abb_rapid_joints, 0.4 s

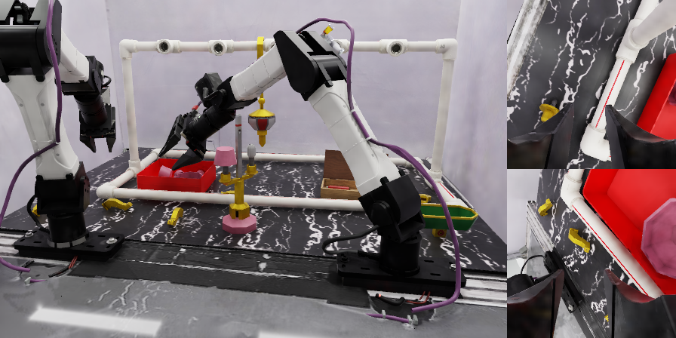R joints 51 130 102 -15 -31 43, 279 204 110, 0 81 -59, 37 -55 -75, 46. L joints 17 75 46 -15 -4 -5, 329 414 119, 67 27 -69, 39 -92 2, 37. Camera -589 -155 383, 94 15 -31, 16 -99 0
T_ROB_R: MoveAbsJ [50.8,129.8,102.0,-14.6,-31.1,43.2], vmax, fine, tool0;
T_ROB_R: g_MoveTo 45.6;
T_ROB_L: MoveAbsJ [16.6,74.8,45.8,-14.7,-4.3,-5.1], vmax, fine, tool0;
T_ROB_L: g_MoveTo 36.8;

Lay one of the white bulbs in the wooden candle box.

T_ROB_R: MoveAbsJ [43.9,118.2,78.9,-10.5,-48.8,70.6], vmax, fine, tool0;
T_ROB_R: g_MoveTo 45.2;
T_ROB_L: g_MoveTo 37.1;
